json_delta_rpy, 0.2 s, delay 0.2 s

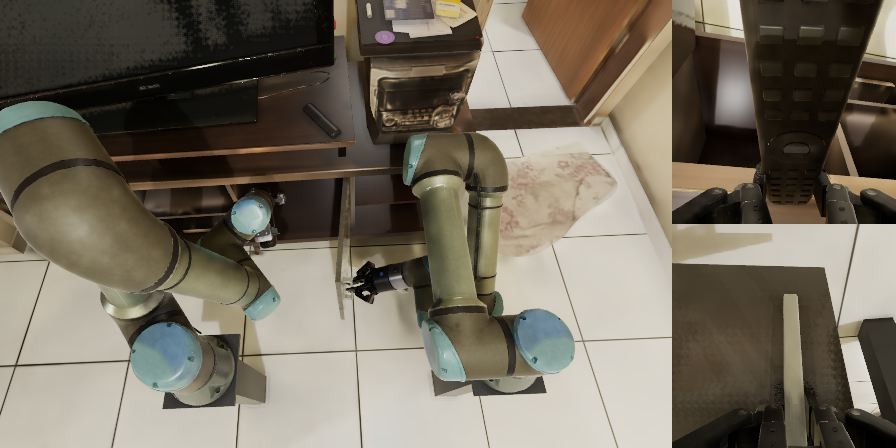R 263 -13 226, 8 75 -66, -99 11 1, 17. L 443 227 479, 61 10 -79, -16 99 0, 40. Camera -129 24 1408, 46 0 -89, -4 -100 -2

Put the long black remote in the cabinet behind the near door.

{"right": {"grip": 0.00}, "left": {"position": {"x": 23.0, "y": 5.6, "z": -51.9}, "rotation": {"roll": -0.1, "pitch": 0.4, "yaw": -1.5}, "grip": 0.00}}
